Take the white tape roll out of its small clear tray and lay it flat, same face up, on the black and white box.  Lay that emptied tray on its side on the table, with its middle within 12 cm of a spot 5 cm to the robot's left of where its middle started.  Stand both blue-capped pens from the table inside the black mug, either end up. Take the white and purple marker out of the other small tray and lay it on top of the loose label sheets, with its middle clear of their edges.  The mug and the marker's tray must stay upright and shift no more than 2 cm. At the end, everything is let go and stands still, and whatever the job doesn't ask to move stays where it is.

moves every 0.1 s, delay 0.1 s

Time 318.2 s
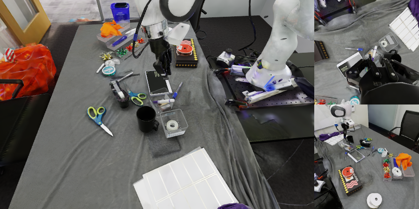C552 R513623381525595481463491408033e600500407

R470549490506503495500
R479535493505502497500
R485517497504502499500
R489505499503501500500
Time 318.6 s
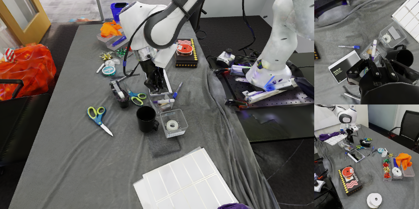C552 R505642377532594484460498409032e583512403

R491498500503501501500
R493496501503501501500
R495497501
R496498501
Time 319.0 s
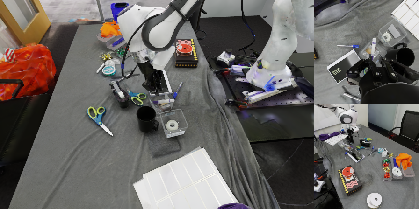C552 R503643377531594484459498409032e582514403

R497498501
R498499500
hold
hold
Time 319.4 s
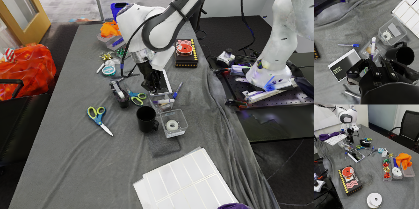C552 R502642377530594486458500409032e582514403

hold
hold
R502504500
R503506499
R506514497
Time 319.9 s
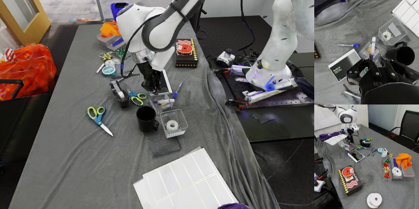C552 R503643377531594486458500409032e581514402

R508521494500499500500
R510527493
R511532492
R512531493
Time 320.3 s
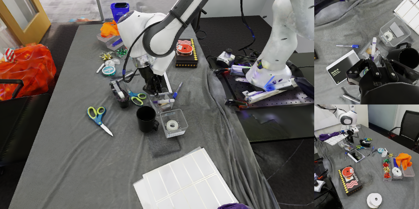C552 R504647376532594487459501409032e580516402

R511527494
R509520495
R507514496
R505508496
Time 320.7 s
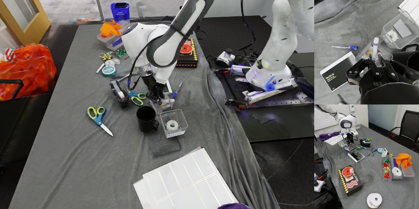C552 R507656375532594488460502408032e577519400

R505505497
R504503497
R504502497
R504501497
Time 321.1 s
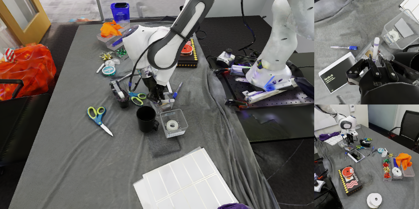C552 R507657374532594488460502408032e577519400

R504501497
R504501497498500501468
R504501497498500501468
R503499497498500501472
R502497498498500500482
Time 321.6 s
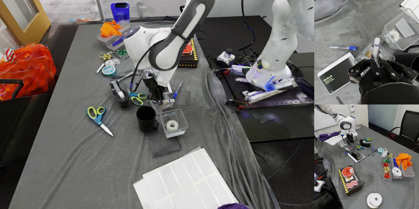C552 R508659374532594488460502408016e577519400

R501497499498500500485
R501497499498500500485
R502492500499500500485
R503488500
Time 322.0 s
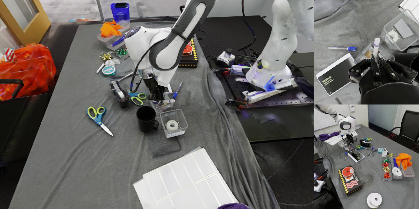C552 R508658373531594487459501409015e577519400

R504475500
R505464499
R506454499
R508449499
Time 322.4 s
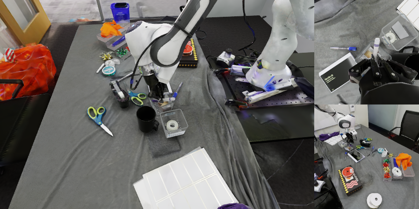C552 R508653373530595486460499409015e580516401

R509456500
R509465501
R508480502501501497490
R507491503502501497490
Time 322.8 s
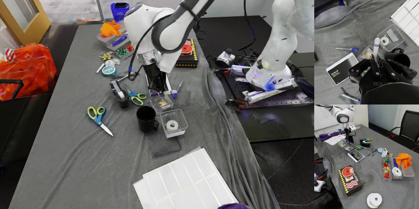C552 R508641372529595485461498408015e586510402

R506497503502501497490
R505499503502501497490
R504498503502501497490
R502497502502501497490
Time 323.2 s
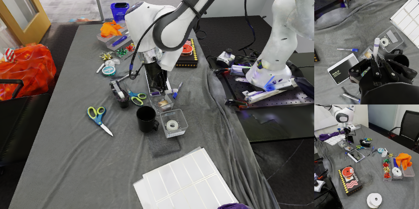C552 R509640372529594485461498408015e587509402

R501497502502501498490
R499497502
R498498502
R497498502
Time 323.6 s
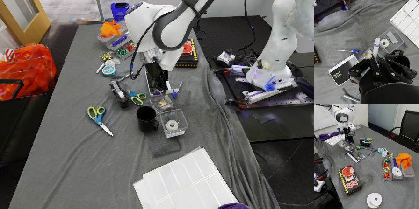C552 R511639372531594485460499409015e587509402

R497500502
R498501503
R499502502
R499502502
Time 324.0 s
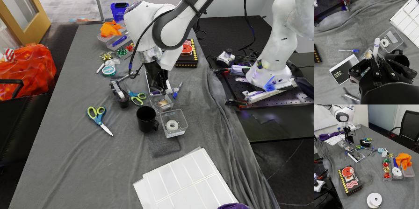C552 R510638373531594486460500409015e587509402

R499502501
R500502500
hold
R500502499
R500502499
R500502499
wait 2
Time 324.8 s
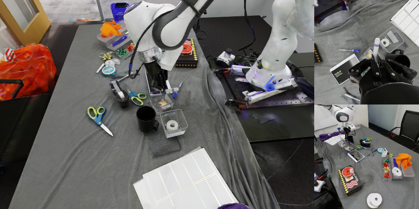C552 R510639373531594487460500408015e587509402

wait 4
R500498494
R502497488
R508493472501500503490
R513490458502501506490
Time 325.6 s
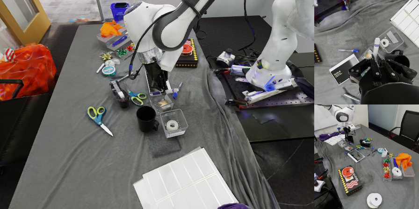C552 R510639371531594487460500408014e588509401

R520487440504501510490
R526485428505500514490
R532486423506500516490
R535488423506500517490
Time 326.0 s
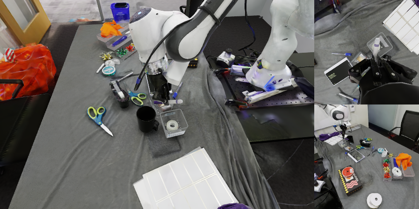C552 R513637353524597491460501408014e591508396

R535492426506501518490
R534496429506501518490
R532502430506501518490
R530507430505501517490
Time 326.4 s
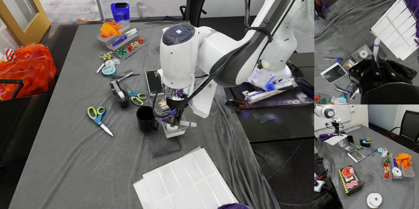C552 R521635331509600498460502408014e598505388

R527518432505501517490
R524529433504500517490
R517545441504500516490
R511556446504500514490
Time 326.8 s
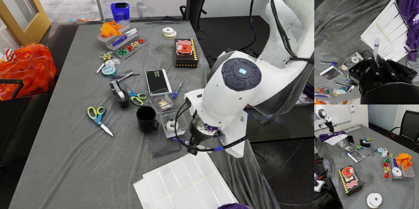C552 R532639307490599507460502408014e603508377

R504563460503501511490
R499564470502500509490
R495556481500500506490
R494546488499500504490
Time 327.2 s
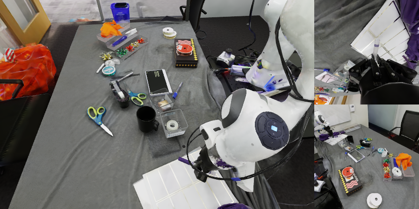C552 R537656296479597512460502409014e602518364

R494531492
R495520494
R497511494
R498506494
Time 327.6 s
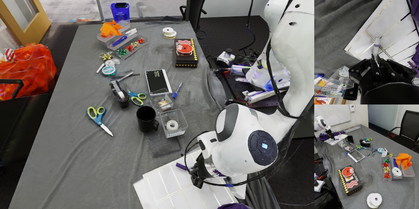C552 R535666295477596513459502409014e600525358

R500503495
R501502495
R501502496498499500532
R501502497498499500532
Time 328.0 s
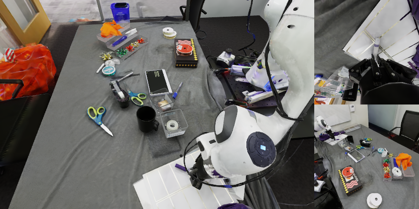C552 R535667295477596513459502409014e600526358

R502502497498499500530
R502502498498499500521
R502502499499500500511
R502502501
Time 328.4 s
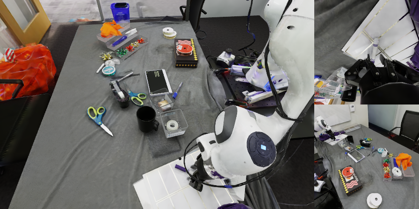C552 R535667294476596511460501408045e600526357

R502501501
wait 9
R500496501
R501495500
R503487499
R505479499
R507465501499500499500
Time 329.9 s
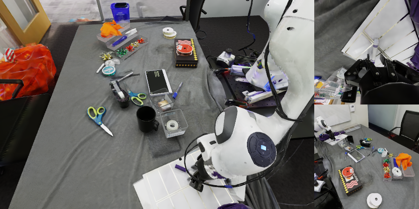C552 R535667293476597511459500409046e600526358

R509454505
R506447520498502497500
R503444534498502496500
R494451555497503494500
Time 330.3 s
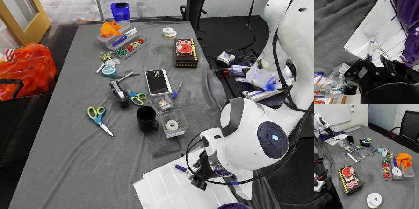C552 R535657293474596508459497409046e602519362

R487458571496503492500
R481467582494503491486
R478473584492503491486
R478481581491503491483
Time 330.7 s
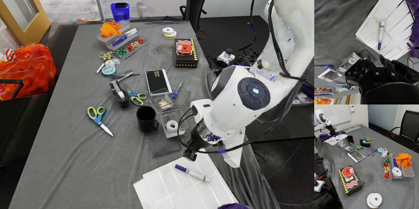C552 R528646312479598506454495411037e603509375

R478486577491503492493
R482496564491502493494
R485504552492501494500
R493510532494500496500
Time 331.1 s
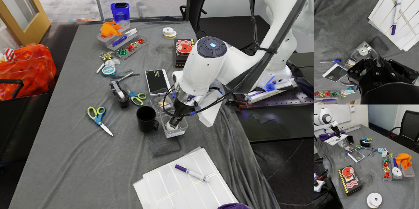C552 R519643336485599500450492414025e601504387

R497512517495499497500
R501508503496499498500
R502505496497499498500
R500503494497499498500
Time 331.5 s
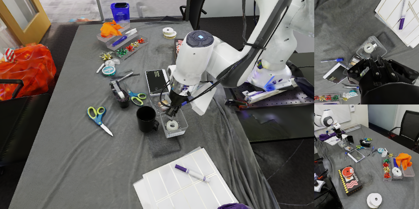C552 R517646344487599497449491415025e599504390

R499502495497499498500
R498502496497499498500
R497502497498499498500
R497501498
